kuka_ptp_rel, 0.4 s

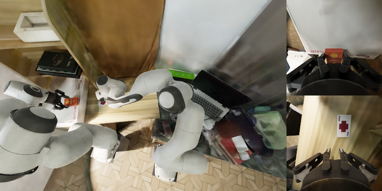R joints 7 48 57 -113 -54 129 -82, 303 285 53, 0 0 -100, 77 63 0, 32. L joints 4 -17 69 -144 -2 120 -89, 168 564 168, 17 -39 -90, 91 41 0, 60. Camera -3 -39 1055, 37 9 -92, 25 -97 1

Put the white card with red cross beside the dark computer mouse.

R: PTP_REL {A1 8.14, A2 4.31, A3 -3.58, A4 8.48, A5 0.63, A6 -1.94, A7 0.35}
R: GRIP(72.8)
L: GRIP(31.9)
